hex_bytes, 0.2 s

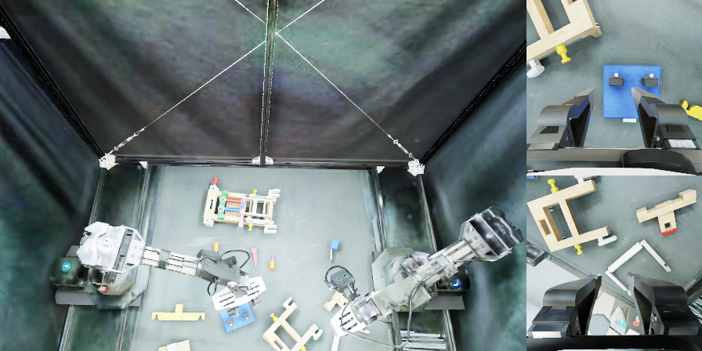R 251 1053 64, -17 98 -11, 87 20 45, 29. L -21 1153 109, 12 96 -25, -92 1 -39, 43. Camera 1236, 3 90 44, 100 -3 0

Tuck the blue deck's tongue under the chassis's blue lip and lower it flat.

8008008008008008008878037FB82E800800800465
